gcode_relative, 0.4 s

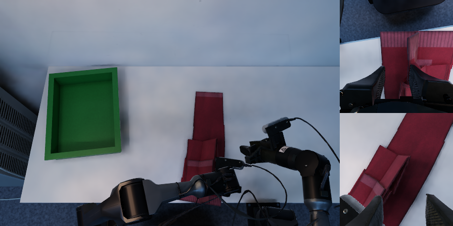R 211 -208 229, 38 45 -81, 41 -87 -29, 34. L 99 -120 87, -1 -3 -100, 18 98 -3, 33. Camera 7 42 1063, 36 -1 -93, -2 -100 0

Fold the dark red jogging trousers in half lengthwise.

T1 G91 G1 X0.0 Y0.0 Z0.0 A0.0 B0.0 C0.0 S34.1
T2 G91 G1 X0.5 Y1.4 Z6.0 A0.0 B0.0 C0.0 S34.0
